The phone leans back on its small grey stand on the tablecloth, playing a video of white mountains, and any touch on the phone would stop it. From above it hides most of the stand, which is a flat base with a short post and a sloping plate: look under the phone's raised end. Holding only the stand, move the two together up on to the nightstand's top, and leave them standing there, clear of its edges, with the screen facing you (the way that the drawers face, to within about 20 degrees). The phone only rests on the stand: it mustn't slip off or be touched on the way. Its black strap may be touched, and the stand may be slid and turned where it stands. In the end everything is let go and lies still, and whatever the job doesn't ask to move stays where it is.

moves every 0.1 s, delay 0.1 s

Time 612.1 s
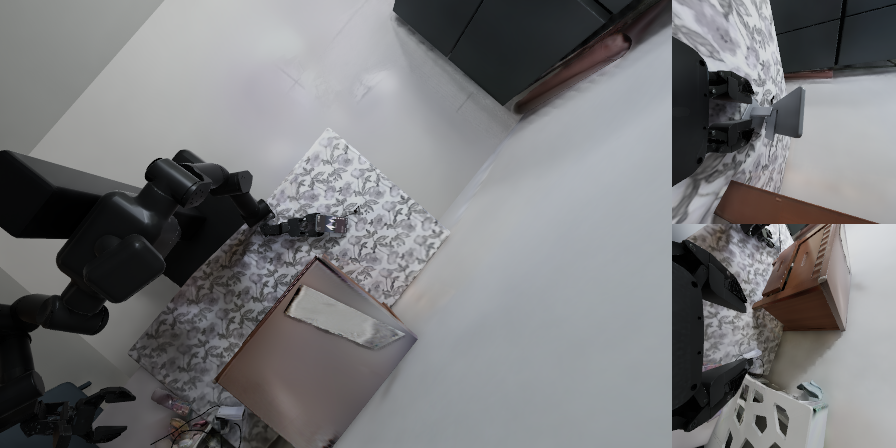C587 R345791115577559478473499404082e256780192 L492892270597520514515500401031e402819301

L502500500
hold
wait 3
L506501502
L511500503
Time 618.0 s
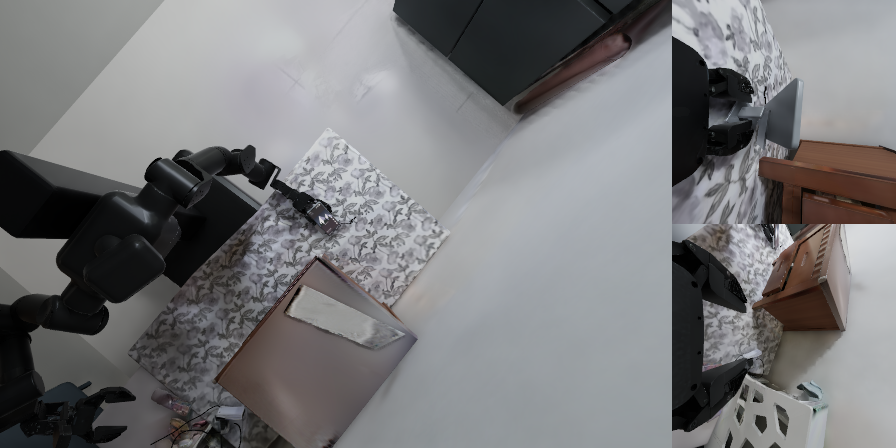C587 R345791115577559478473499404082e256780192 L494893274582519446445499416033e406814319

hold
hold
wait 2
L500500500500495500500
L499500501500491500500
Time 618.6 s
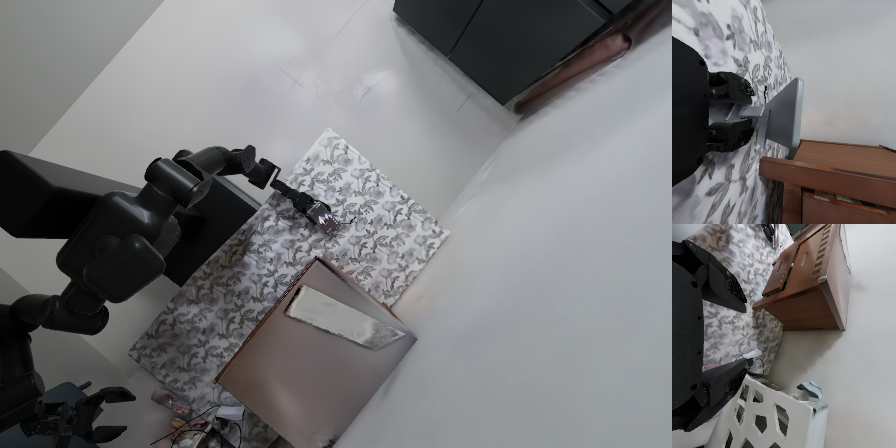C587 R345791115577559478473499404082e256780192 L494893274583519447446500416029e406814319

L498500500500487500500
L499501501500483500500
L499500499500482501500
L499501498499482501500
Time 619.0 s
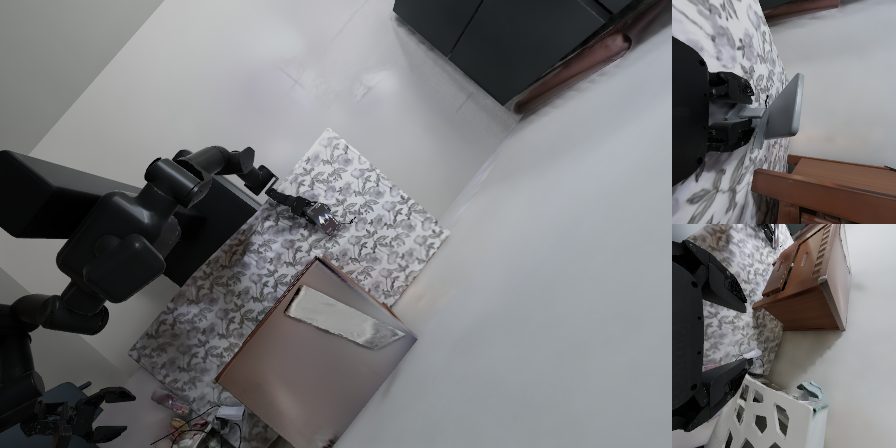C587 R345791115577559478473499404082e256780192 L494893276592519467466500406029e404814318

L499499498499482500494e492507486
L500500498500481500494
L501499500499482500492
L502500500499485500494
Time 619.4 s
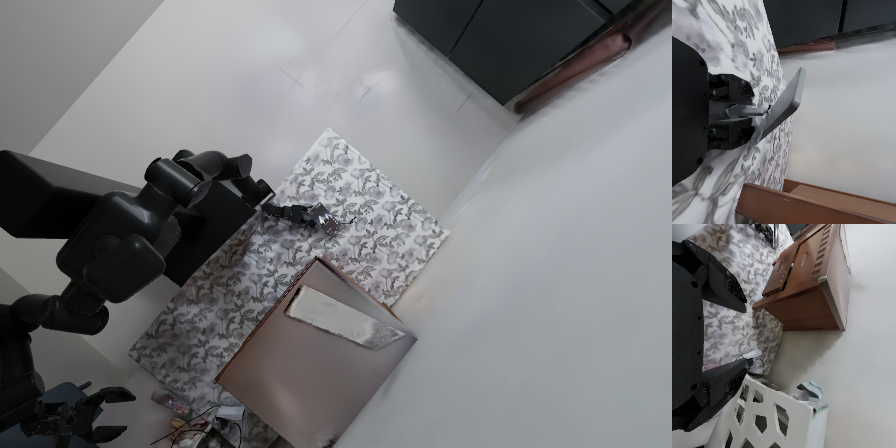C587 R345791115577559478473499404082e256780192 L494893276598520492492500400024e402816313

L502500500500487500494
L502500500500487500500
L501500500500489500500
L501500500500491500500
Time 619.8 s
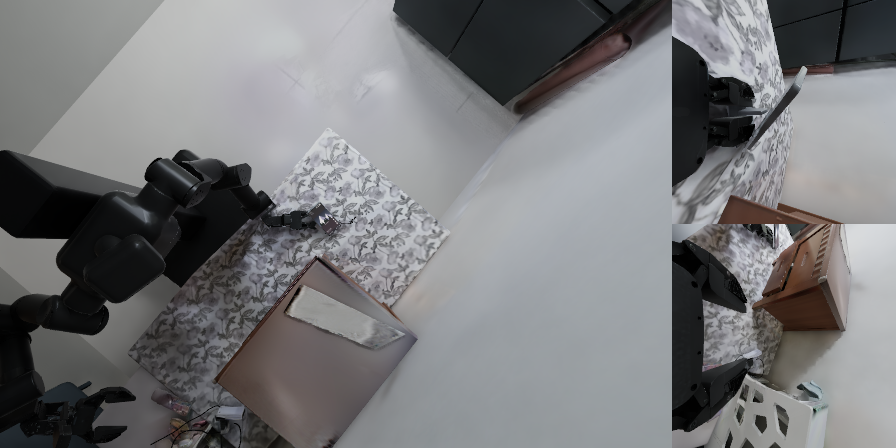C587 R345791115577559478473499404082e256780192 L494893276597520510511500401018e401818306

L501500501500493500500
L501500501500493500500
L501500501500496500491
L501500500500499500491
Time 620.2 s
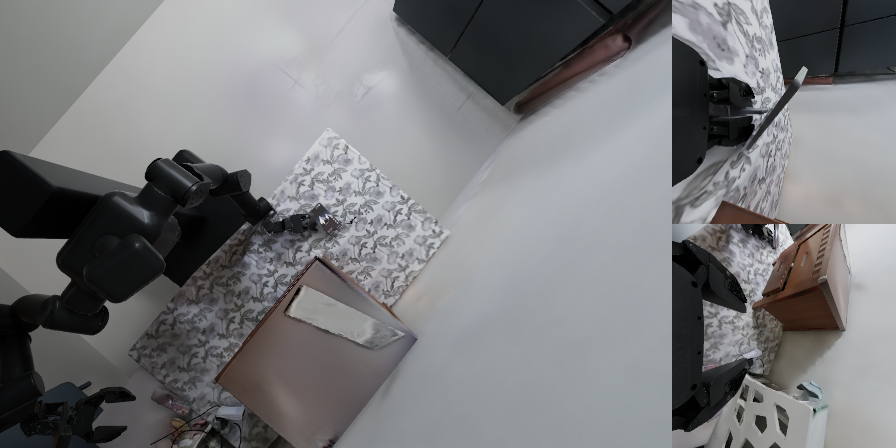C587 R345791115577559478473499404082e256780192 L494893276596520519520499402016e402819301

L501500501500500500485
L501501501500500500488
L501501501500500500489
L500501501500499500489
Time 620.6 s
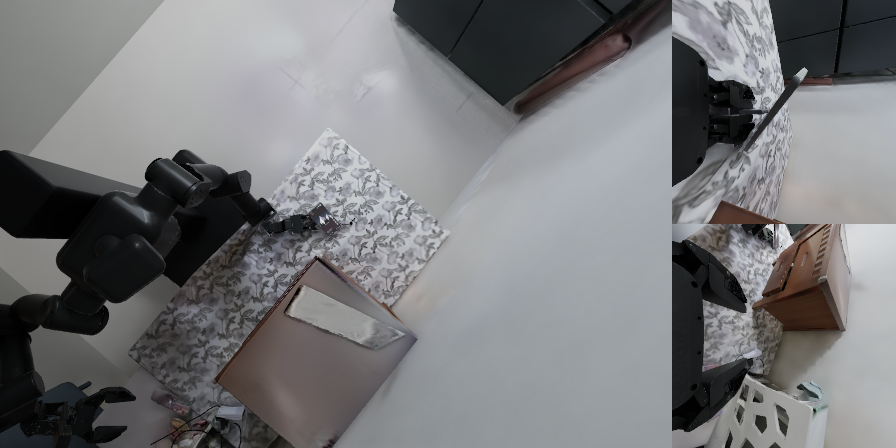C587 R345791115577559478473499404082e256780192 L494893276596519520520499402011e402819300

hold
hold
hold
hold
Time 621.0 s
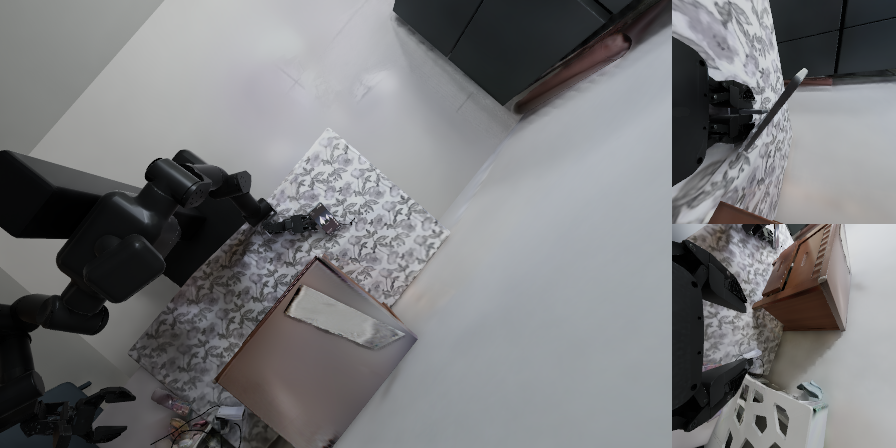C587 R345791115577559478473499404082e256780192 L494893276596519520521499402011e402819300

hold
L498496502500502500490
L497492503500503500490
L494489506500505500490
L494486505500507499490
L495486504500507498490
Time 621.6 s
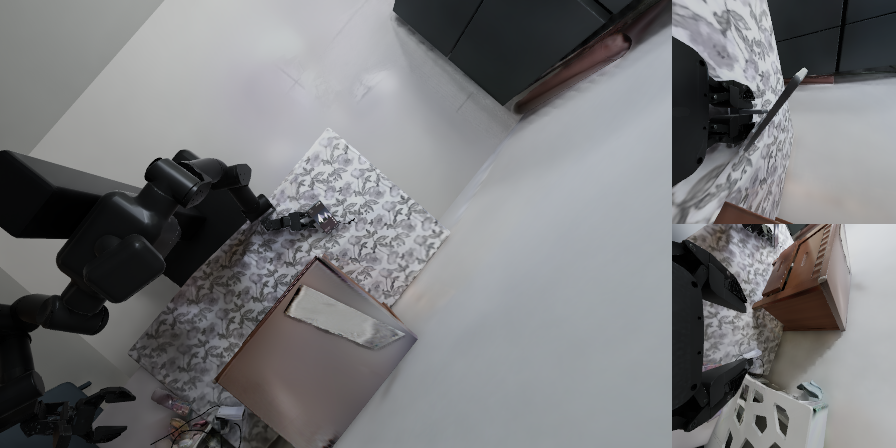C587 R345791115577559478473499404082e256780192 L492891279596521517517500401011e401818308

L495487505499506498490
L494487505499507499490
L494486505499508499490
L495487505499507499490
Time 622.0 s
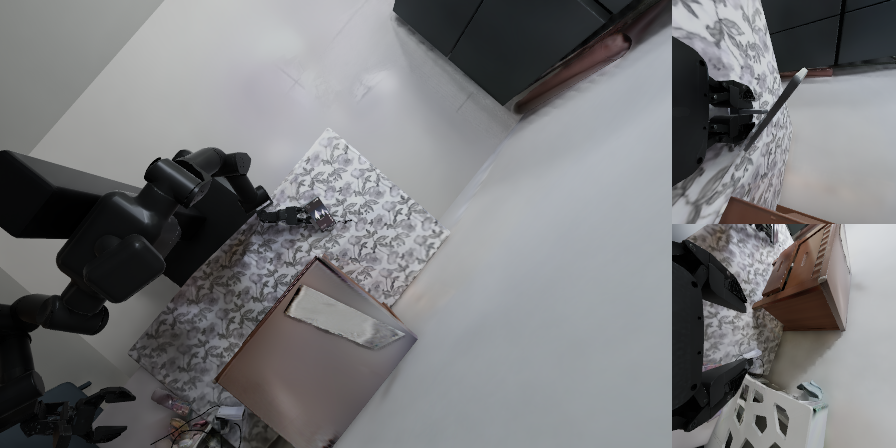C587 R345791115577559478473499404082e256780192 L489888282597521508509501400011e400815319

L494487505499507498490
L494486505499508498490
L493486505499509498490
L493486505499509499490
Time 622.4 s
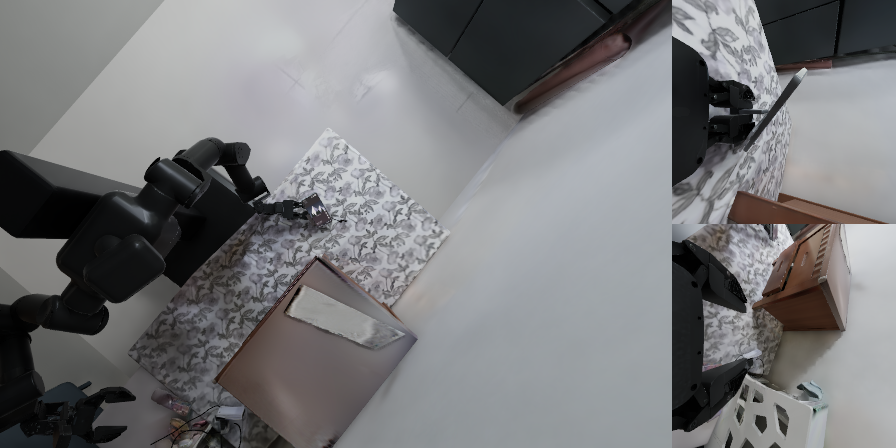C587 R345791115577559478473499404082e256780192 L486885285598521499499501400011e401810328

L495488504499507499490
L495487504499507499490
L494486504498508498490
L494486506498509498490e499487518
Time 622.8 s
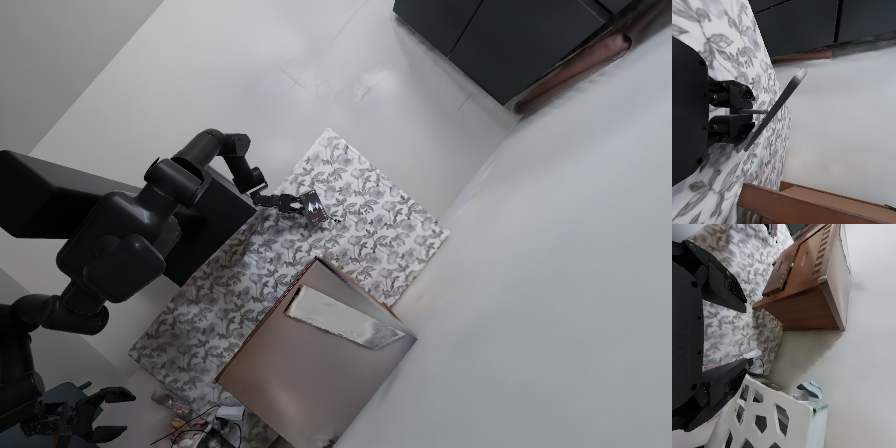C587 R345791115577559478473499404082e256780192 L483882287597521489489501401011e401806335

L493487506499509499490
L495486506499508499490
L496485505499509498490
L494485503499510499490
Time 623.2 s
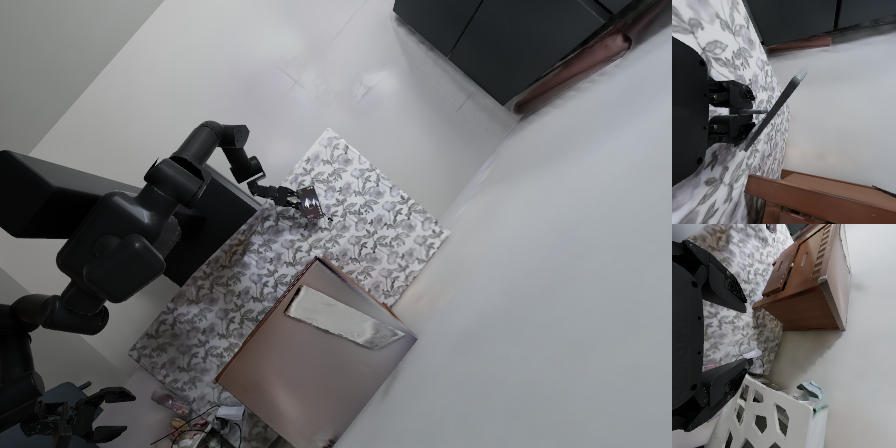C587 R345791115577559478473499404082e256780192 L480879290595521478478501403011e402801341

L493485504499510499490
L493484505498510499490
L496488502498507499490
L496487500499507499490
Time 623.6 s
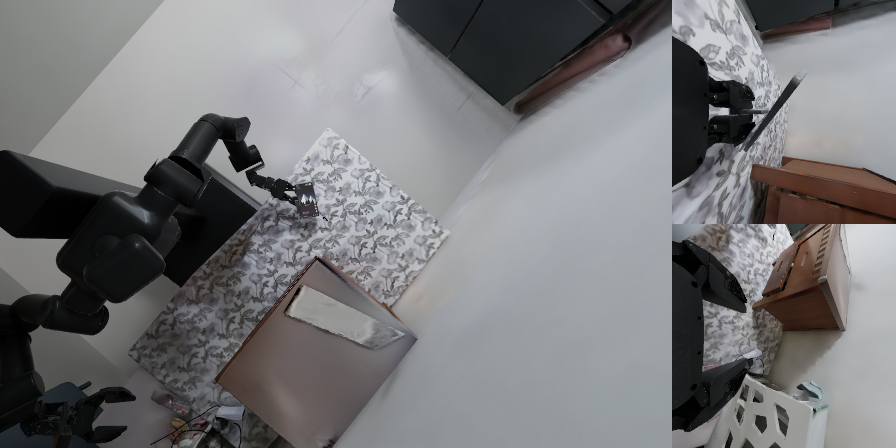C587 R345791115577559478473499404082e256780192 L477875293592521466466500406011e404795347

L495483496499510499490
L494481497499512499490
L496484498498510499490e504488509
L496484496498510499490e503488508
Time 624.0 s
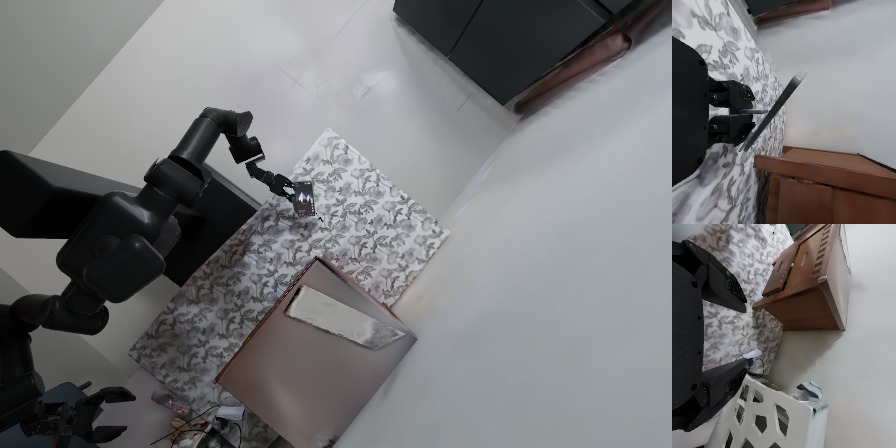C587 R345791115577559478473499404082e256780192 L474871293587522455454500411011e407790350

L497481494498510499490
L498478493498511498490
L498481493498510498490
L496483492499510499490
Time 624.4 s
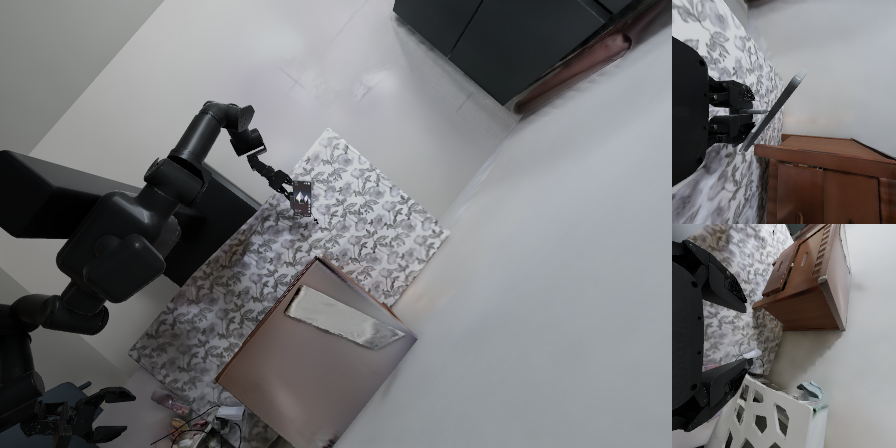C587 R345791115577559478473499404082e256780192 L473867292580521443442500419011e410785353

L497482490499510499490
L497480489498510499490
L497480489498510499490
L498485492498507499490
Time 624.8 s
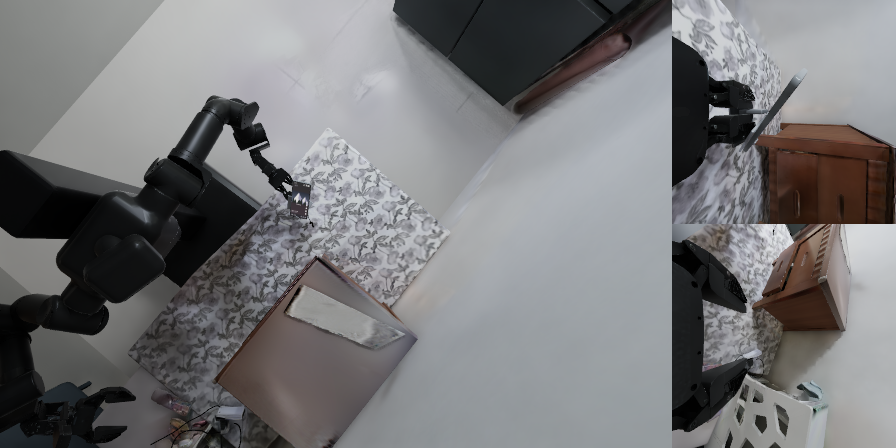C587 R345791115577559478473499404082e256780192 L471862289572521434432500427011e414780354

L499486492498507499490
L497484490498508500490
L498480488498509499490
L498480487498510499490e508486503
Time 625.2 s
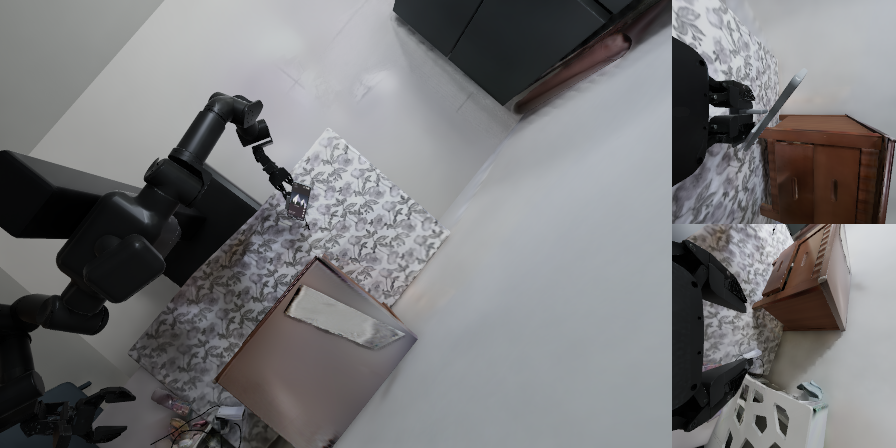C587 R345791115577559478473499404082e256780192 L470858287564522427425500434011e418776355

L498484490498508499490e504490503
L500484491498507499490
L499483489498508499490
L498480486498509499490
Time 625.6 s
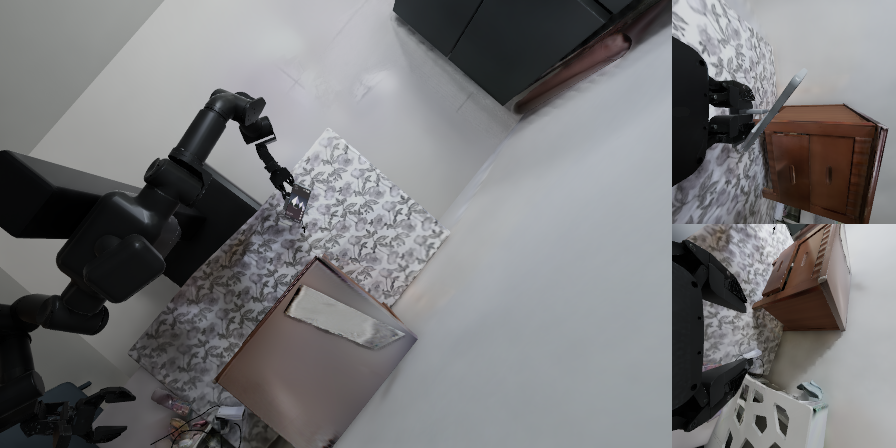C587 R345791115577559478473499404082e256780192 L469854284556522420418500443011e420772356

L498480486498508499490
L498481487498508499490
L497482488498508499490
L497482488498508499490
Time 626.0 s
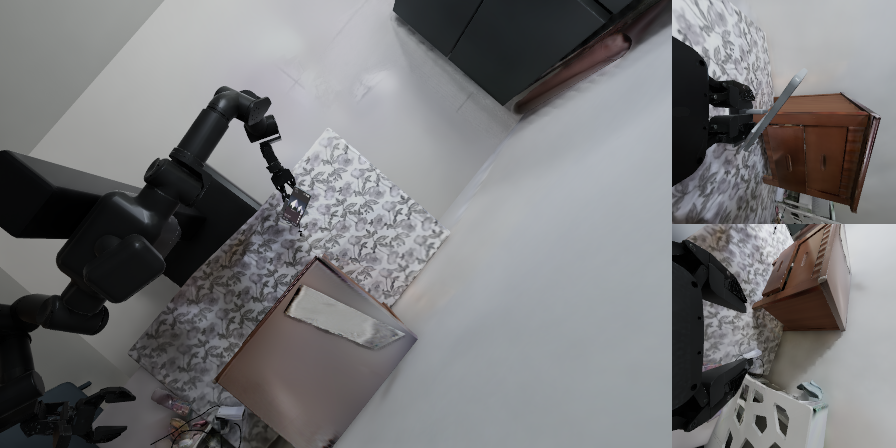C587 R345791115577559478473499404082e256780192 L468850280547522414412500452011e425767355

L497481487498508499490
L497481486498508499490
L497480486498508499490
L497482488498507499490
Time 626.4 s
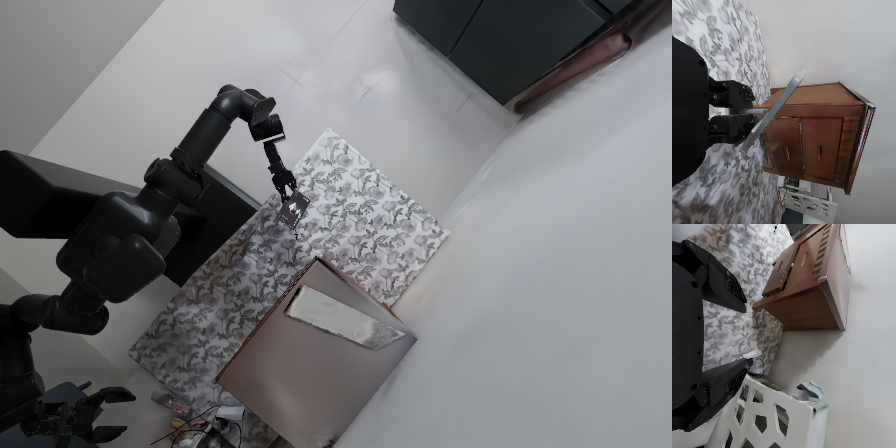C587 R345791115577559478473499404082e256780192 L466845277538522410408500461011e429762354

L497483488498506500490
L496482487498506500490
L496481486498507499490
L495482487498507499490
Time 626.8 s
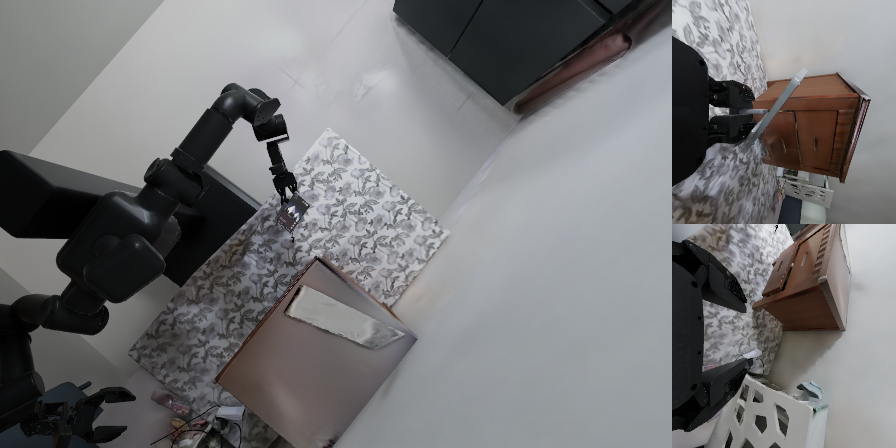C587 R345791115577559478473499404082e256780192 L465841273531522407405500468011e433758352

L496482486498507499490
L497481486498507499490
L498482487498506499490
L497483487498506499490
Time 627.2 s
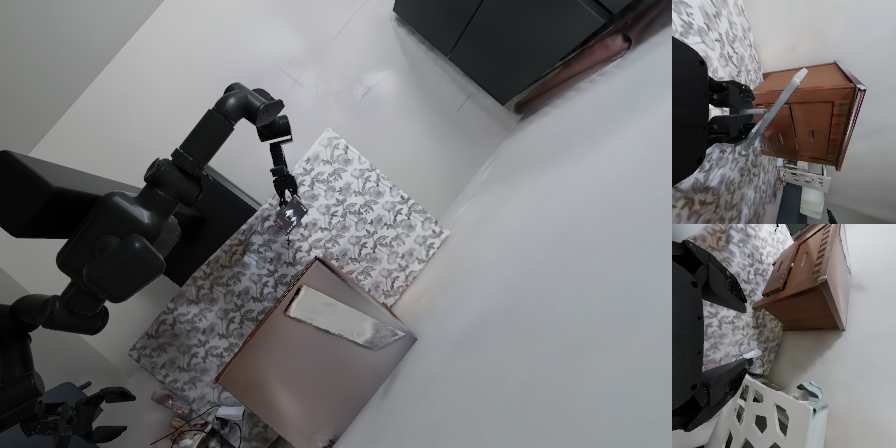C587 R345791115577559478473499404082e256780192 L463836269523522405403500476011e436754351

L496483487498506500490
L496481486498506500490
L496481486498506499490
L495481486498506499490
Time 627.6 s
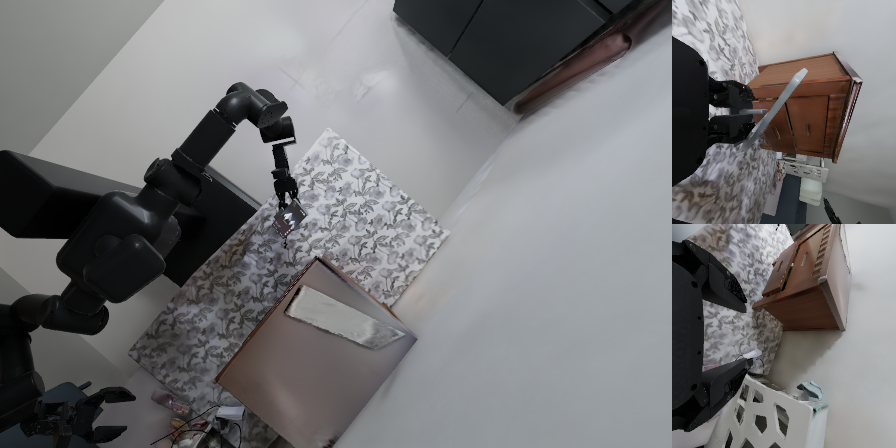C587 R345791115577559478473499404082e256780192 L462832266516522404401499483011e440750349

L495482486498506499490
L495482486497506499490
L496482487497505499490
L496482487498505500490e509488491
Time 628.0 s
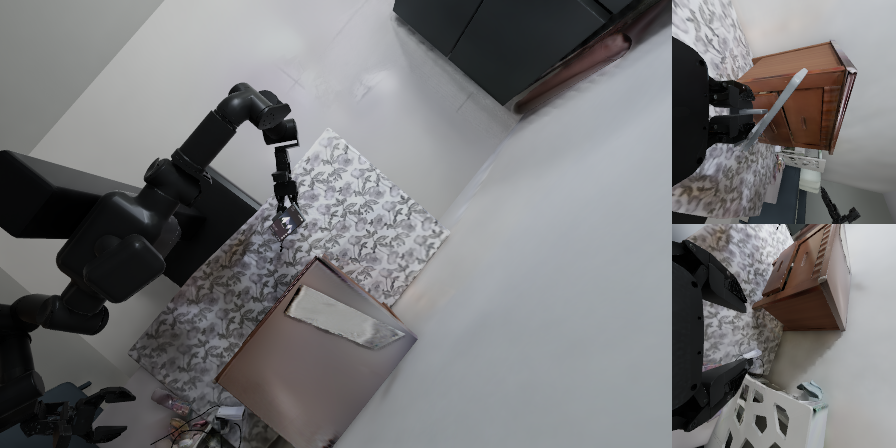C587 R345791115577559478473499404082e256780192 L460828262509522403400499490011e442746346

L495482487498505500490
L494481486498505499490
L493482487498505500490
L494482486498505500490
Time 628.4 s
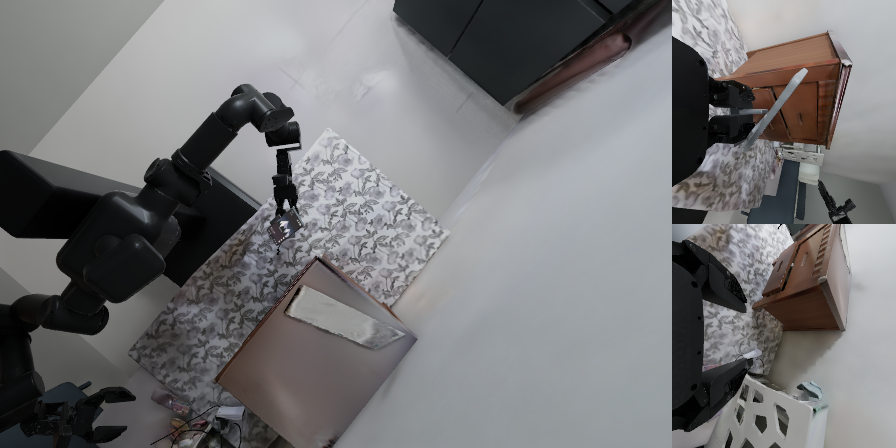C587 R345791115577559478473499404082e256780192 L459824258504522402400499496011e445741343

L494482486498505499490
L493482486498506499490
L494482487498506500490
L496486491498503500490
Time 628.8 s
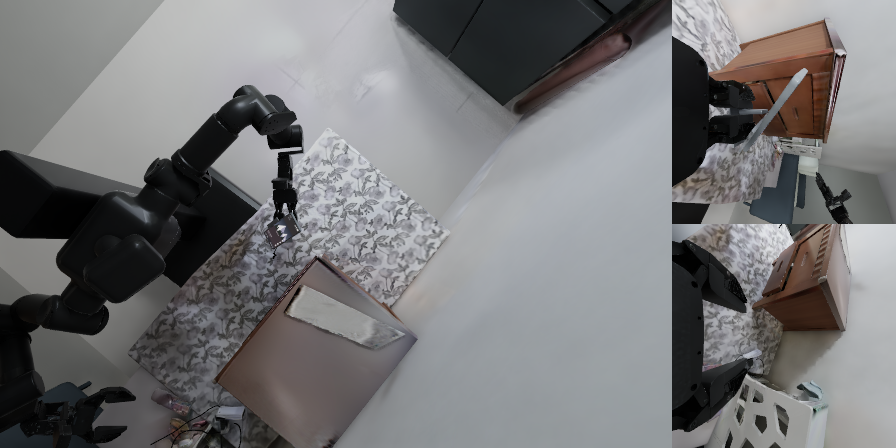C587 R345791115577559478473499404082e256780192 L457819254498522402400499502011e447737341

L496486490498503499490e498493501
L494484489498504500490e498492500
L494481487497504500490
L494482487498504499490
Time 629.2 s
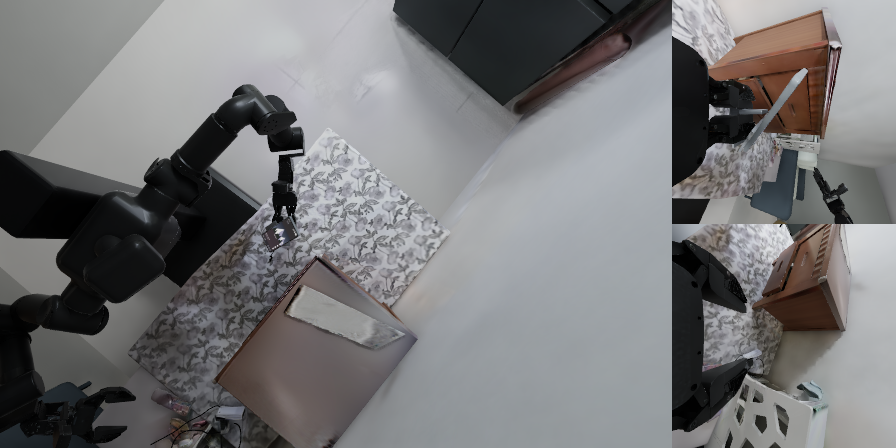C587 R345791115577559478473499404082e256780192 L456816251494522403400499506011e448734340

L493483487498505499490
L494481486498505499490
L493482487498504500490
L493482487498504500490
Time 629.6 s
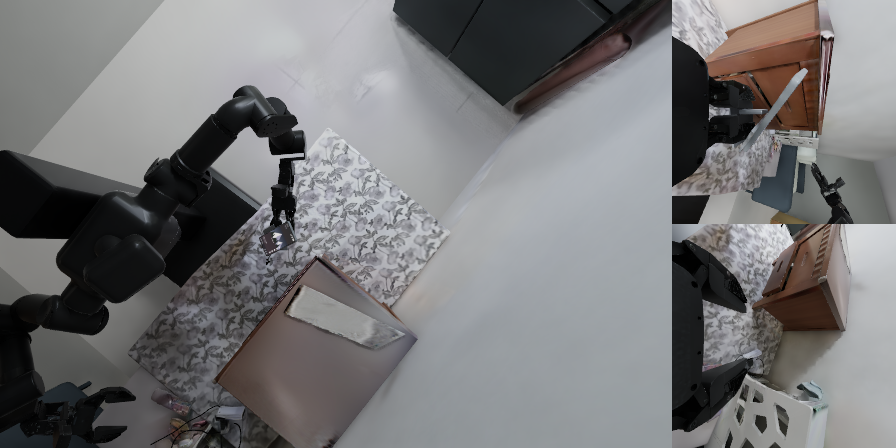C587 R345791115577559478473499404082e256780192 L454812247489522403401499511011e449730337

L495487491498503500490
L495486491498503499490
L494485489498504500490
L493482487498505500490
